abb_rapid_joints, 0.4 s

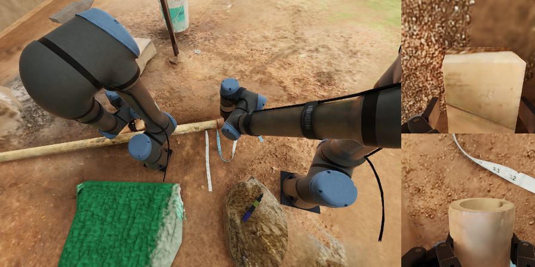R joints -21 -105 -120 -46 90 136, 295 21 51, 0 -1 -100, -93 -38 1, 55. L joints -19 -86 -155 -21 99 131, 183 637 22, -10 18 -98, -87 -50 0, 87. Camera -113 -7 767, 39 21 -90, 24 -96 -12
T_ROB_R: MoveAbsJ [-21.0,-104.7,-120.2,-45.8,89.6,136.1], vmax, fine, tool0;
T_ROB_R: g_MoveTo 54.7;
T_ROB_L: MoveAbsJ [-19.2,-86.3,-154.6,-21.2,98.6,130.8], vmax, fine, tool0;
T_ROB_L: g_MoveTo 87.0;

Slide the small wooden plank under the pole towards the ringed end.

T_ROB_R: g_MoveTo 15.1;
T_ROB_L: MoveAbsJ [-19.1,-84.4,-154.1,-23.7,98.6,130.9], vmax, fine, tool0;
T_ROB_L: g_MoveTo 29.1;
